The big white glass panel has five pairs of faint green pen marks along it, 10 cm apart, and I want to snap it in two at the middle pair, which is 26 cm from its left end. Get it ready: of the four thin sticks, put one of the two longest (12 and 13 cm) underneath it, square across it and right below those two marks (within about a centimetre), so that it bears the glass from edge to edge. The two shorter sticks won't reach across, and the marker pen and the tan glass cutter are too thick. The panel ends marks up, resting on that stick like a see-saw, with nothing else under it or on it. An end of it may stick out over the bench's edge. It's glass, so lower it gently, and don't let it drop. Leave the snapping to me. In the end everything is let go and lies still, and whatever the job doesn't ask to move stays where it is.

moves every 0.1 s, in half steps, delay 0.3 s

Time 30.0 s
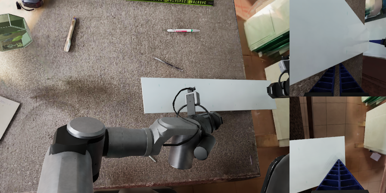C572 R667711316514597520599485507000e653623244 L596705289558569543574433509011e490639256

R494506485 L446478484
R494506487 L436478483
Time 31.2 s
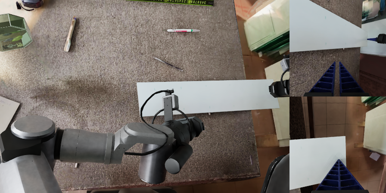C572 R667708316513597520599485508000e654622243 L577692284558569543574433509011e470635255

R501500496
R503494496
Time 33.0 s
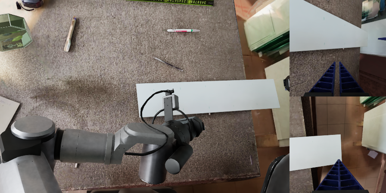C572 R666690316512598518599486508000e659614243 L578692284558569543574433509011e470635255

R502496498
hold
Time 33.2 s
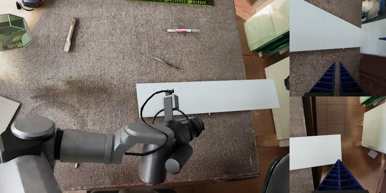C572 R666689316512598518599486508000e659614243 L578692284558569543574433509011e470635255

hold
R504498499
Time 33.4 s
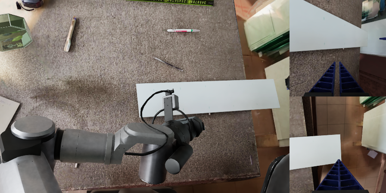C572 R666688316512597518599486508000e659614243 L578692284558569543574433509011e470635255

R504498499
hold
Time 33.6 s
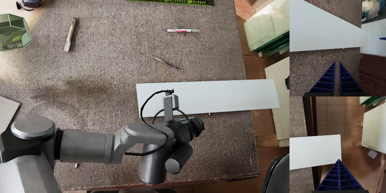C572 R666688316512597518599486508000e659614243 L578692284558569543574433509011e470635255

hold
hold
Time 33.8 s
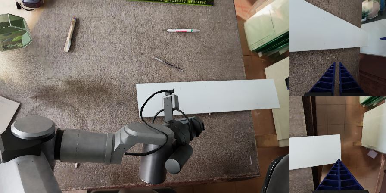C572 R667688316513597518599486508000e659614243 L578692284558569543574433509011e470635255

hold
hold
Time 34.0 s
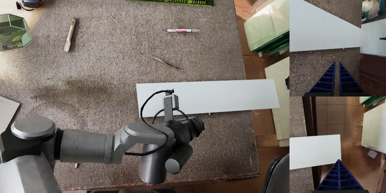C572 R667688316513597518599486508000e659614243 L578692284558569543574433509011e470635255

hold
hold
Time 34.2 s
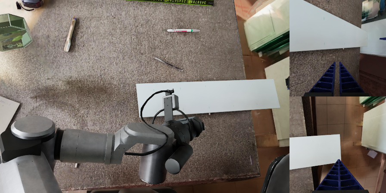C572 R667688316513597518599486508000e659614243 L578692284558569543574433509011e470635255

hold
hold
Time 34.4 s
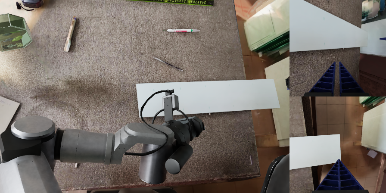C572 R667688316513597518599486508000e659614243 L578692284558569543574433509011e470635255

hold
hold
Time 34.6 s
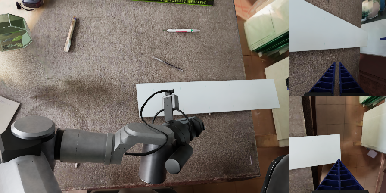C572 R667688316513597518599486508000e659614243 L578692284558569543574433509011e470635255

done
